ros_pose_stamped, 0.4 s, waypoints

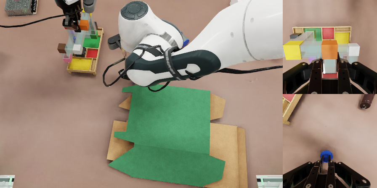R 430 3 46, 0 0 -100, 49 -87 0, 17. L 541 201 208, 0 0 -100, -99 10 0, 24. Camera 20 -6 834, 40 -1 -92, -1 -100 1
right_pose: {position: {x: 0.4296, y: 0.0029, z: 0.0465}, orientation: {x: 0.967, y: 0.255, z: 0.000, w: 0.002}}
right_gripper: {position: 0.0173}
left_pose: {position: {x: 0.5411, y: 0.2014, z: 0.2080}, orientation: {x: 0.670, y: -0.742, z: -0.002, w: 0.001}}
left_gripper: {position: 0.0243}

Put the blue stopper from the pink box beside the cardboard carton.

right_pose: {position: {x: 0.4283, y: 0.0017, z: 0.0403}, orientation: {x: 0.967, y: 0.255, z: -0.001, w: 0.002}}
right_gripper: {position: 0.0000}
left_pose: {position: {x: 0.5409, y: 0.2010, z: 0.2080}, orientation: {x: 0.670, y: -0.743, z: -0.002, w: 0.001}}
left_gripper: {position: 0.0000}
